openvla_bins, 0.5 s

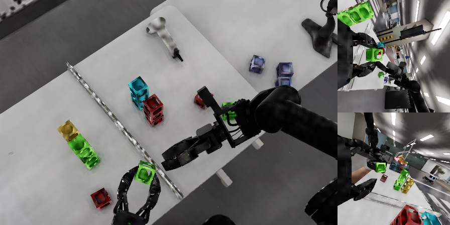R -11 135 1015, -87 48 10, 1 -18 98, 74. L -66 166 1011, 28 -87 40, 93 35 10, 44. Camera 1167, 0 -36 -93

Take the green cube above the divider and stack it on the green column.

167 99 152 150 188 157 197 85 105 116 101 123 61 0
